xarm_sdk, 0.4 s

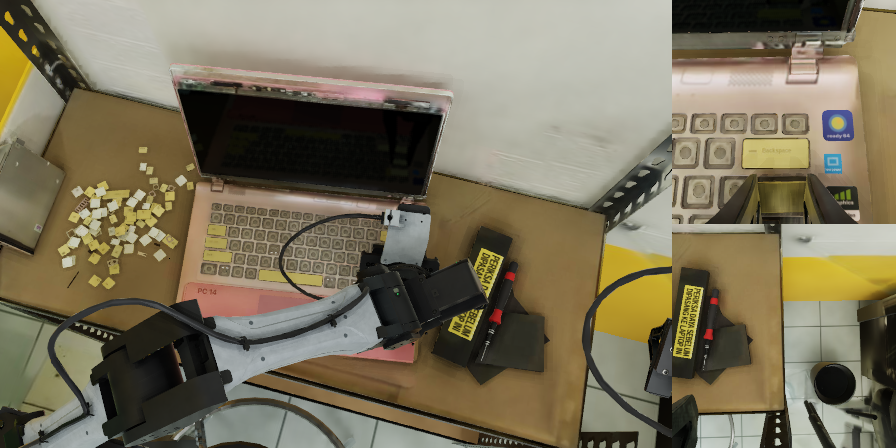R 280 -356 311, 47 -2 -88, 0 -100 2, 98. L 384 -54 39, 66 13 -74, 17 -99 -3, 24. Camera 123 -36 895, 31 8 -95, 25 -97 0
right.set_servo_cartesian([280.3, -355.5, 311.0, 178.6, -28.0, 0.9])
right.set_gripper_position(849)
left.set_servo_cartesian([384.1, -53.9, 39.4, -177.8, -42.5, 8.1])
left.set_gripper_position(211)

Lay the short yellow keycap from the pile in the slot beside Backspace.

right.set_servo_cartesian([280.3, -355.5, 311.1, 178.6, -28.0, 0.9])
right.set_gripper_position(850)
left.set_servo_cartesian([387.6, -54.2, 38.7, -177.8, -42.5, 8.2])
left.set_gripper_position(173)
